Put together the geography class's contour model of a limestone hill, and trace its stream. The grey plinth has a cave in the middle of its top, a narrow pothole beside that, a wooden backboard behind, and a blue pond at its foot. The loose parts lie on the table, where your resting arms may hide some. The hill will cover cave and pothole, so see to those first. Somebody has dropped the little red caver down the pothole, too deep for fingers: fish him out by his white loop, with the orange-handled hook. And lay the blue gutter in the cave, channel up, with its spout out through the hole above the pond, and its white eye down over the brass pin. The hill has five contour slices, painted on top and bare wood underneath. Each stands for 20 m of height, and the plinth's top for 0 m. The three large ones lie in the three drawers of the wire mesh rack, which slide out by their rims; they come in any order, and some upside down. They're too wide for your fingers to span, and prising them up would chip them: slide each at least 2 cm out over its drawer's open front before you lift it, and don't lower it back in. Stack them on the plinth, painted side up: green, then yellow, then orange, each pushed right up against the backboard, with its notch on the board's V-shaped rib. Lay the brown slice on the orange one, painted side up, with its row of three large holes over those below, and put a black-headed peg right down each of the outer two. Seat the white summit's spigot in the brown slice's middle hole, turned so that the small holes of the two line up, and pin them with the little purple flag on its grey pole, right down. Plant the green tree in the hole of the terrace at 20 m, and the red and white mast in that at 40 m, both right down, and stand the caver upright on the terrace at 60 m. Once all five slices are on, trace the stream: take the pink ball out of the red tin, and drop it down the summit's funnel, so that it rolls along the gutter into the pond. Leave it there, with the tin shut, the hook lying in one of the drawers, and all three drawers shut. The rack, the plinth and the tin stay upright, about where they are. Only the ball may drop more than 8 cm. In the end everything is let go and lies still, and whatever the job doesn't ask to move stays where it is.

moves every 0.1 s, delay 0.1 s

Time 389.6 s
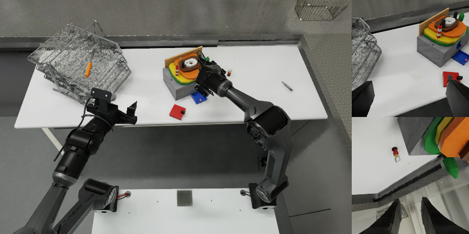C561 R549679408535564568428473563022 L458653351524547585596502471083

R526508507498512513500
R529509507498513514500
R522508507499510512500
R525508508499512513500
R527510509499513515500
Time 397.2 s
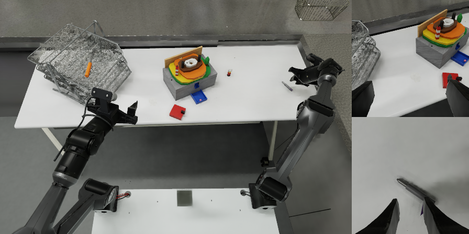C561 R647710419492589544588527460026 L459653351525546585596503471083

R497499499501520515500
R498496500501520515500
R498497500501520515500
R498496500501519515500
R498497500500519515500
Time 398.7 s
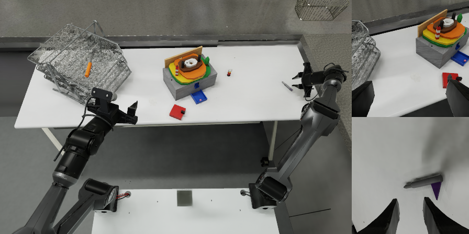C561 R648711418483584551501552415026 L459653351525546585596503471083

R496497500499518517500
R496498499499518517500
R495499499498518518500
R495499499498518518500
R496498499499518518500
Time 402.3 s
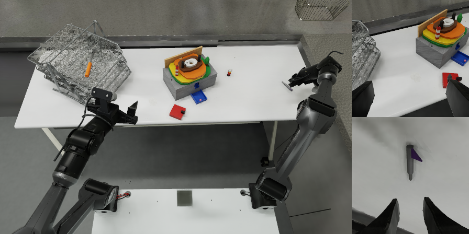C561 R644706417494589545419522446026 L459653351525546585596503471083

R505513505496502492500
R506511505498502493500
R507507505499501494500
R508505505500501495500
R507505504500501495500
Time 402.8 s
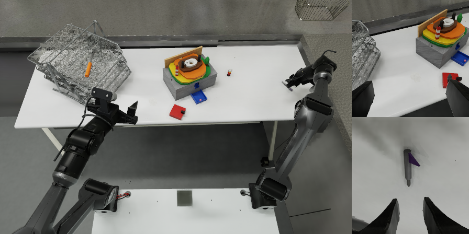C561 R643708418497591542419522446026 L459653351525546585596503471083

R506504504500501495500
R507504504500500495500
R505504503500500496500
R504502502
R502500502
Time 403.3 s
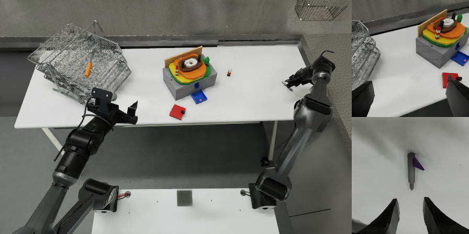C561 R645709418500591541419525446026 L459653351525546585596503471083

hold
hold
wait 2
R502509502498501499500
R503518504496501499500
R502517503497501499500
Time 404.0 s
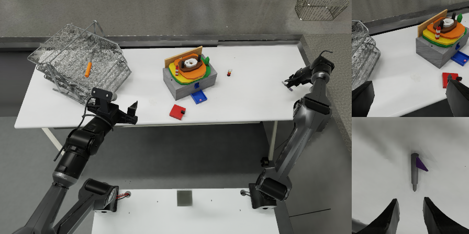C561 R645711420502591541420526447026 L459653351525546585596503471083

R501518502496501500496
R501515501496501499500
R501512501496501499500
R500511499497500500500
R499510499
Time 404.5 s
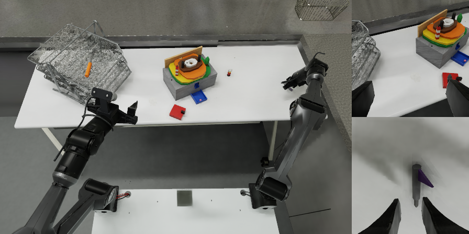C561 R646718421504593538419526447023 L459653351525546585596503471083

R500509499
R500506499
R500505500
R500505501
R500507501
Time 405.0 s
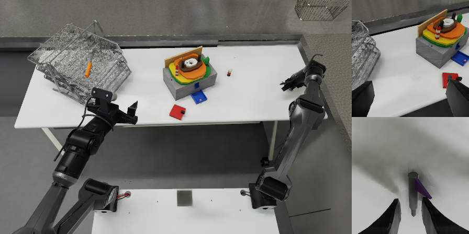C561 R646721421504593536419524447023 L459653351525546585596503471083

R500506501
R499503500
hold
hold
hold
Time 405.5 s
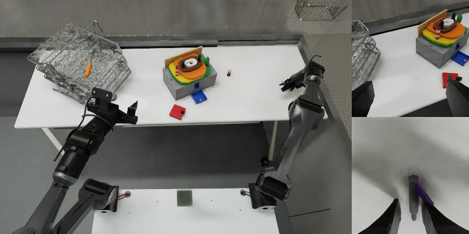C561 R646723422504593537419525447023 L459653351525546585596503471083

hold
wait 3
R500501499499500500477
R500501499499500500477
R500500499499500500491
R500500499499500500491
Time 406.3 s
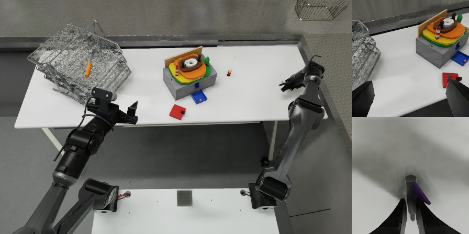C561 R646723422504593536419525446009 L459653351525546585596503471083

R500500499499500500491
hold
hold
hold
hold
R500491500
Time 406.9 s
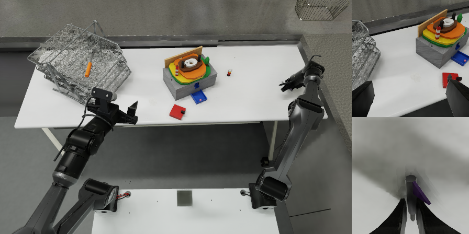C561 R646723422504593536419524446009 L459653351525546585596503471083

R501482499
R501475499
R501470499
R502476500
R502483500
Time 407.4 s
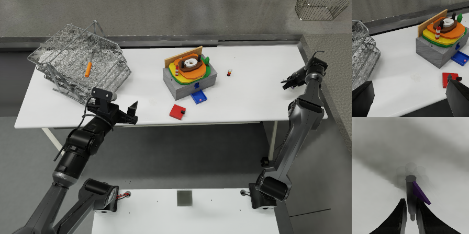C561 R646718421503594534419523445009 L459653351525546585596503471083

R502489500
R502491500
R503491501
R503491500
R502493500
